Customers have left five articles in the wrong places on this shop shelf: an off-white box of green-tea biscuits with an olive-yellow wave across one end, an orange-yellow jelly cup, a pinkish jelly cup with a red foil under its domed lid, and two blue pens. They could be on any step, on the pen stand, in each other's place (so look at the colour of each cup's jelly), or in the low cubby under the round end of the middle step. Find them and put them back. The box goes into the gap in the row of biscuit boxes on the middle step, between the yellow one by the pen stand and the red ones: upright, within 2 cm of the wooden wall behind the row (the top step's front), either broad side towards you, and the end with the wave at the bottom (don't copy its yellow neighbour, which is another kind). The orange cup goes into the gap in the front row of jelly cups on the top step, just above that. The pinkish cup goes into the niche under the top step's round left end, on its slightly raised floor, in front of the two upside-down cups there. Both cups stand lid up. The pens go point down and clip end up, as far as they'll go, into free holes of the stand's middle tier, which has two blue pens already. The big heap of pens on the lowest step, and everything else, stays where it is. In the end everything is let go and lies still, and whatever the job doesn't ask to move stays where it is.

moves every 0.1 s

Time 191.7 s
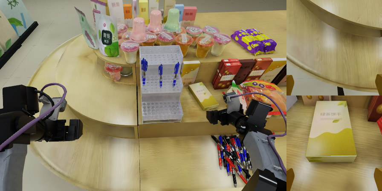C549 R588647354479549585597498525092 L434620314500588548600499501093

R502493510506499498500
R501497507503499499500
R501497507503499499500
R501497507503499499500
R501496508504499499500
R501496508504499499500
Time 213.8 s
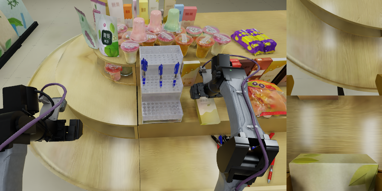C549 R573636369499586551600498506075 L434620314500588548600499501093

R511411514552505505500
R511415514553505505500
R510417515554504504500
R509418515554503503500
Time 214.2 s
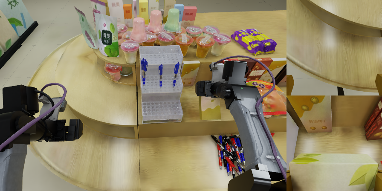C549 R575623368501561580600498500075 L434620314500588548600499501093

R509420511553502503500
R509421506553501502500
R508420501553501502500
R507422497552500501500
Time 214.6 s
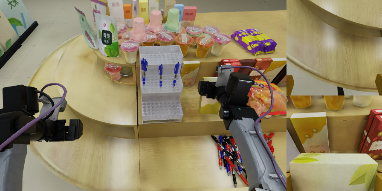C549 R577617368503530595600500497075 L434620314500588548600499501093

R506423493552500501500
R508436495547500500500
R509448496543500500500
R512452497539501499500
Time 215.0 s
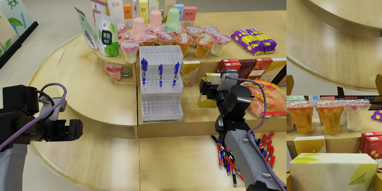C549 R579612369505500600600501495075 L434620314500588548600499501093

R514458499536502499500
R514458503533502497500
R513454505532502495500
R511461513527502495500
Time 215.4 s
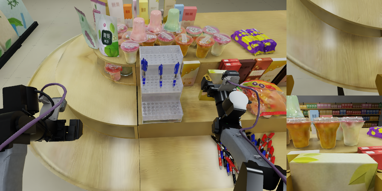C549 R582612373506482598600501494075 L434620314500588548600499501093

R509470520523502495500
R507471521519501496500
R505471518517501497500
R503466509516501497500
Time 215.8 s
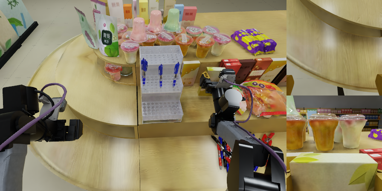C549 R583615382506477597600500494075 L434620314500588548600499501093

R503464504516501497500
R503465499514501497500
R503467497513501497500
R503484498507501498500
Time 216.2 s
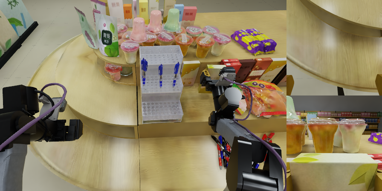C549 R584613384506474596600499494075 L434620314500588548600499501093

R503499500502501499500
R503499499
R503499499
R503498499
R503497499503501499500
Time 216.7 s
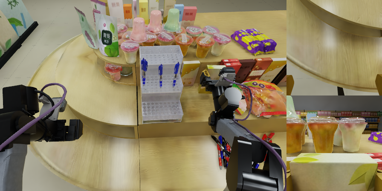C549 R584614384506475597600499494075 L434620314500588548600499501093

R503497499503501499500
R503497499503501499500
R503496499503501499500
R503496499503501499500
R503496499503501499500
R503496499503501499500
R503496499503501499500
R502495498503501499500
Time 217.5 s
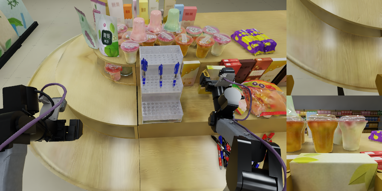C549 R584615384506475597600499494075 L434620314500588548600499501093

R501493498504501499500
R501492498504501499500
R501493498503501499500
R501494498
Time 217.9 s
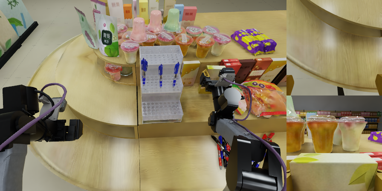C549 R584615384506474596600499493075 L434620314500588548600499501093

R501494498
R502488504505500501500
R502482510508500502500
R502485518508500502500
R502486522508500502500
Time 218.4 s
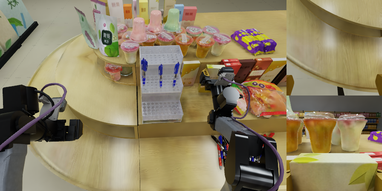C549 R585616388507473596600499492075 L434620314500588548600499501093

R500488521507500502500
R498490520506499503500
R497491515506499503500
R496492511506499502500
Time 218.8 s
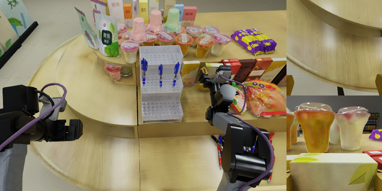C549 R586619394508473596600500491075 L434620314500588548600499501093

R497492507506499502500
R497491506505499502500
R496486504506498502500
R496485503505498502500
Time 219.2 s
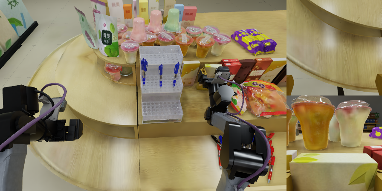C549 R587621395508472596600500491075 L434620314500588548600499501093

R496493503501498501500
R495501503497499501500
R495501503497499501500
R495501503497499501500
R495500503497498501500
R495500503497498501500
R495500503497499501500
R495500503497498501500
R495501503497498501500
R495501503497498501500
R495500503497498501500
R495500503497499501500
R495500503497498501500
R495500503497498501500
R495501503497498501500
R498498501500499500500
R500496499502500500500
R500496499502500500516
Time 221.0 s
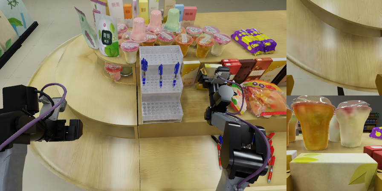C549 R586621396508472596600500491077 L434620314500588548600499501093

R499496499502500500516
R499496499502500500511
hold
hold
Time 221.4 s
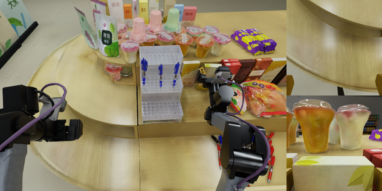C549 R586620395508470595600500491090 L434620314500588548600499501093

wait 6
R499478495505499499500
R498456490510499498500
R497457487510499498500
R497458483509498498500
R501469477503500499500
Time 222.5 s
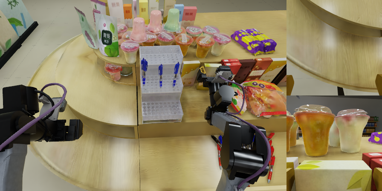C549 R586618394509468594600500491090 L434620314500588548600499501093

R505483471497503500500
R500499468489504502494
R498512470483505503494
R499523474477507504488
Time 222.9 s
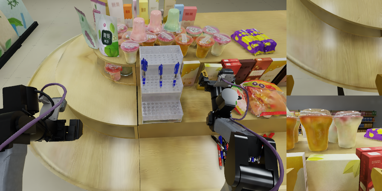C549 R586617386511475596599501488085 L434620314500588548600499501093

R501530478474509505488
R501546490468510507488
R502561499464511509488
R502563503463511509488
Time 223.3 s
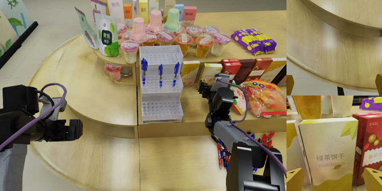C549 R585631382522506597598502478065 L434620314500588548600499501093

R501553504466511508488
R502545507475509507488
R502547508480507506488
R504545507486505504488
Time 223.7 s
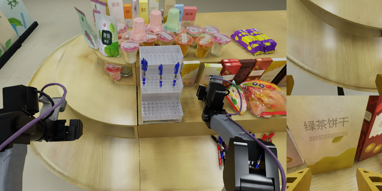C549 R585645385528530591596501471047 L434620314500588548600499501093

R504537507493503503488
R503520506498501502488
R502509505501500502488
R501500504502500502488
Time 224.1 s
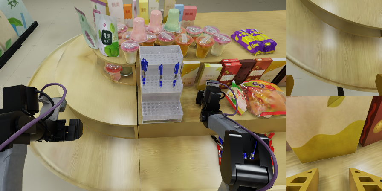C549 R586654386529536589595500469030 L434620314500588548600499501093

R501497503502500502488
R502494502502501501488
R503490501503501499488
R503490501503501499490
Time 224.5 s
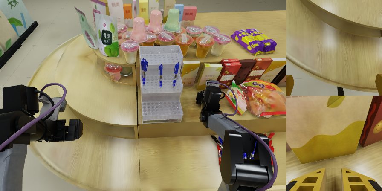C549 R586654386529536589595500469012 L434620314500588548600499501093

R503491501503501500492
R502491501503501500495
R502491501
R502492501
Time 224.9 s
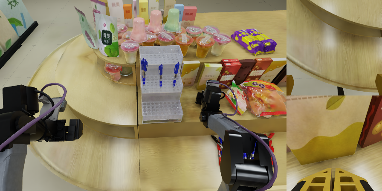C549 R586654386529535589595500469000 L434620314500588548600499501093

R502492501
R502492501
R502492501
R502492501
R501493501
R502493501
R502493501
R501493501
R501493501
R502493501
R501493501
R501493501
R501493501
R500500505500500501500
R499507510498500502500
R499507514498501502500
R499504516
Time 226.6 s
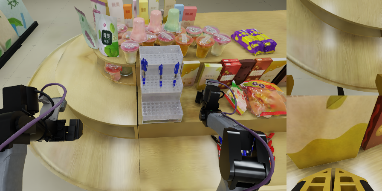C549 R586655389530536589595500468000 L434620314500588548600499501093

R498501514
R497500513
R497502513
R497504512498500502500
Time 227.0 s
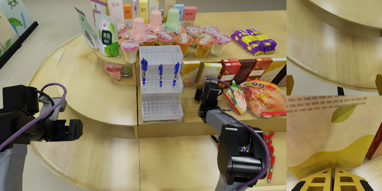C549 R586654393530534589595500468000 L434620314500588548600499501093

R497505512497500503500
R496505512497500502500
R496504513497500502500
R496504512498500502500
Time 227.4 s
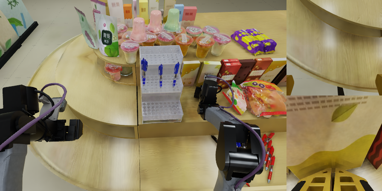C549 R586654396530535589595500468000 L434620314500588548600499501093

R496505511498500502500
R497505509498500502500
R497504507498500502500
R497503505
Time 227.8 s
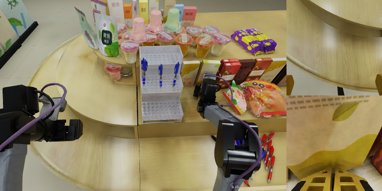C549 R586654398530534589595500468000 L434620314500588548600499501093

R495490494501500502500
R493477485505500502500
R492478480505500502500
R491474478505500501500
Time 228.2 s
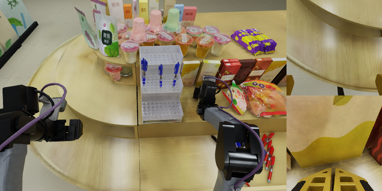C549 R585655395530536589595500468000 L434620314500588548600499501093

R493474484506500501500
R495478488505500501500
R496482492504500501500
R497483495504500501500
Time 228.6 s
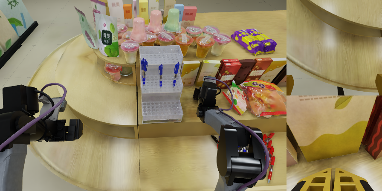C549 R584653392529535589595500468000 L434620314500588548600499501093

R499489498502500500500
R500495501500500499500
R500495501
R499495501
R499495501
R499495501
R499495501
R499495501
R499495501
R499495501
R499495501
R499495501
R499496501
R499496501
R499496501
R499496501
R499496501
R499497500
R499497500
R499497500
R499498500
R499498500
R499498500
R499498500
R499498500
R499498500
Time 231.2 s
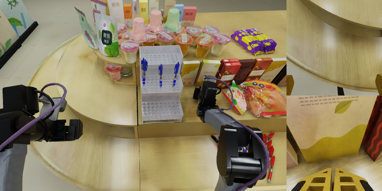C549 R584652392530534589595500468000 L434620314500588548600499501093

hold
hold
hold
hold
R504505505499498501500
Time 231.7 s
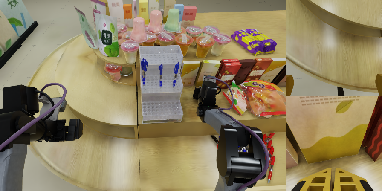C549 R584652393530534589595500468000 L434620314500588548600499501093

R508511511497497502500
R513514513497497502500
R516521512495498502500
R515525509494498502500
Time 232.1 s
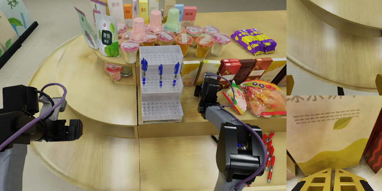C549 R586651396529534589595500469000 L434620314500588548600499501093

R511522509495498502500
R504517510497499502500
R501514511497499501500
R501514510
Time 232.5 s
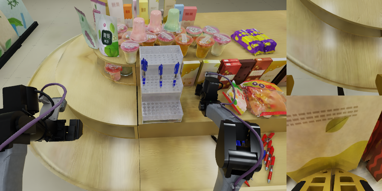C549 R588652399529535589595500469000 L434620314500588548600499501093

R501515509497500501500
R502515506
R502515504498500501500
R500501495503501502500
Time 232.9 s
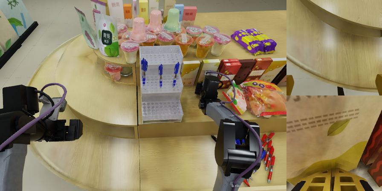C549 R588652400529536589595500469000 L434620314500588548600499501093

R499488486507501502500
R497488481506501502500
R495485478506501502500
R496480484507501502500
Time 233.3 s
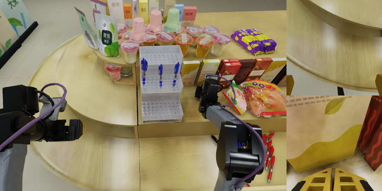C549 R587653395529536588595499469000 L434620314500588548600499501093

R496483488507501502500
R498489492506501502500
R500494494504501502500
R501500497502501501500
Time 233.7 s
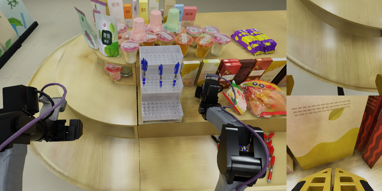C549 R586651394530535589595500469000 L434620314500588548600499501093

R502504499501500500500
R502504499
R502504499
R502504499
R502504499
R502504499
R502504498
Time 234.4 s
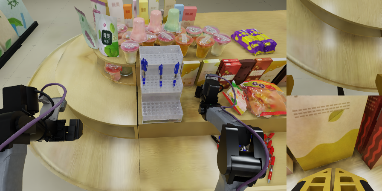C549 R586651394530534589595500469000 L434620314500588548600499501093

R501505498
R500504499
hold
R500502499
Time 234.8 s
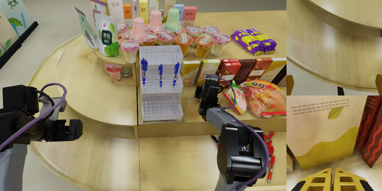C549 R586651394530533590595500469000 L434620314500588548600499501093

R500503499
R500503499
R501503499
R501503499
R500503499
R499502500
R499502500
R500502500
R498500491498500501500
R495497482497500501500
R492493471496500501500
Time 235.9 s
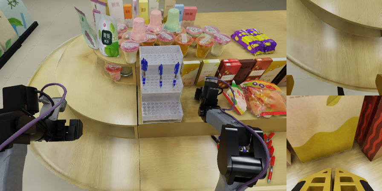C549 R586654391530536589595499469000 L434620314500588548600499501093

R491483464
R488470459499501500519
R486467456499501500519
R487467460499501501540
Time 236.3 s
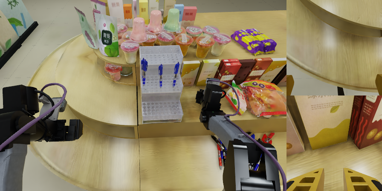C549 R582644380529534589595499469026 L434620314500588548600499501093

R490469464500501501536
R493476472500501501540
R494484476499501501523
R496491482498501501518
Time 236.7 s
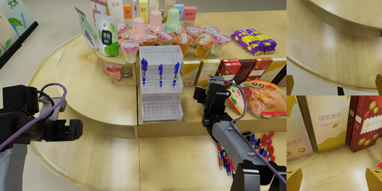C549 R580634373529530591595499470074 L434620314500588548600499501093

R497496486498501501508
R498499489497502501500
R498502491497501501500
R498504493497501502500
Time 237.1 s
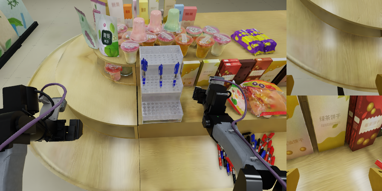C549 R579633371530530591595499469080 L434620314500588548600499501093

R499506495497501502500
R499505495497501502500
R499505495497501502500
R499505495497501502500
R499505495497501502500
R499505495497501502500
R499503495
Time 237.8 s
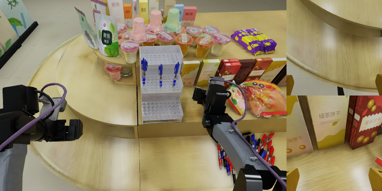C549 R579634371530532590595499469080 L434620314500588548600499501093

R499502496
R499501496
R499500496
R499500496
R499500496
R499500496
R499500496
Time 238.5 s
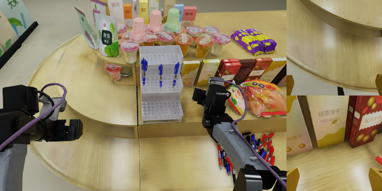C549 R579635371530533590595499469080 L434620314500588548600499501093

R499499497
R499499497
R499499498
hold
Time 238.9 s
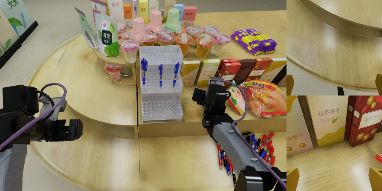C549 R579635370530534589595500469080 L434620314500588548600499501093

hold
hold
hold
hold
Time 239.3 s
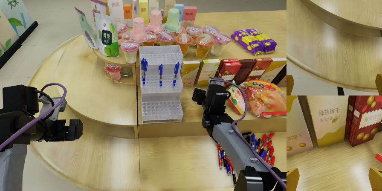C549 R579635370530534589595500468080 L434620314500588548600499501093

hold
hold
hold
hold
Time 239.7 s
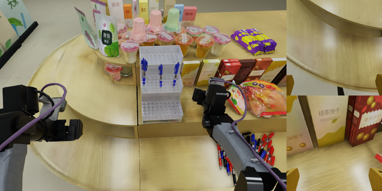C549 R579635370530534589595500468080 L434620314500588548600499501093

hold
hold
hold
hold
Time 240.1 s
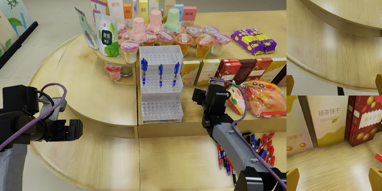C549 R579635370530534589595500468080 L434620314500588548600499501093

done
